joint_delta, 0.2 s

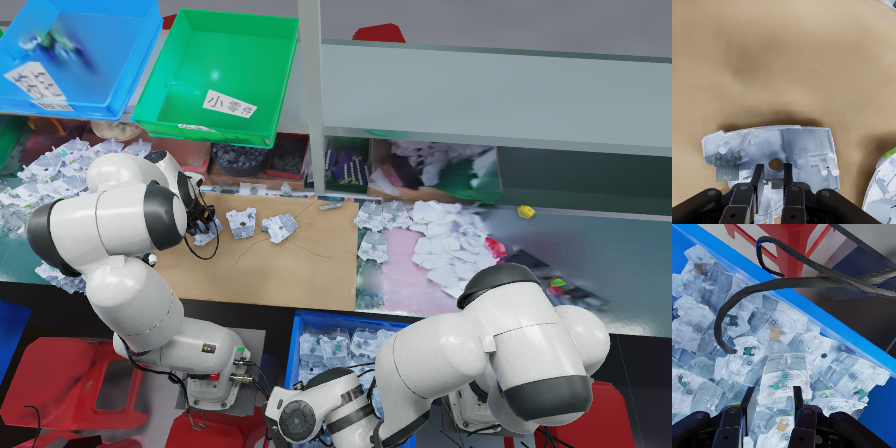R joints 58 16 44 -138 -21 147 -3, -120 91 67, 1 0 -100, 85 53 0, 35. L joints -6 14 24 -143 -12 145 0, 396 520 30, -15 -8 -98, 47 -88 0, 20. Camera -49 31 1155, 40 3 -91, 8 -100 0

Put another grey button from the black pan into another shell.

R500500500500500500500499 L515505488501500510501480
